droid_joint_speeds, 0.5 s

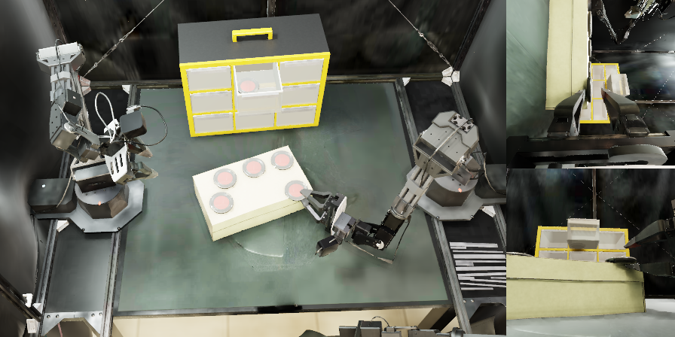R joints 40 28 41 -104 84 69, -60 -62 104, 58 82 -1, -1 2 100, 38. L joints -77 -52 43 46 97 -84, -56 305 265, 14 -68 -72, 97 23 -2, 61. Camera -747 101 1264, 56 -3 -83, -4 -100 0

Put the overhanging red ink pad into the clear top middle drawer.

[0.01, 0.02, 0.00, 0.00, 0.01, 0.02, 1.00, -0.01, 0.00, 0.00, 0.00, 0.01, -0.01, 0.00]
